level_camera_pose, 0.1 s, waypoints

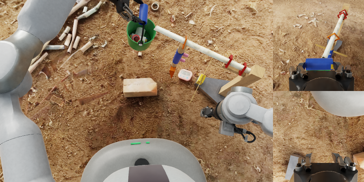R 297 951 147, 1 100 7, -98 0 19, 54. L 23 765 502, 71 71 -4, -5 0 -100, 72. Camera 1255, 0 97 26, 100 0 0
R574738287501600507402500519054 L506691375571571496495500400072

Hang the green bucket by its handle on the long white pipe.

R574738287501600507402500519055 L511691373571571497495500400030
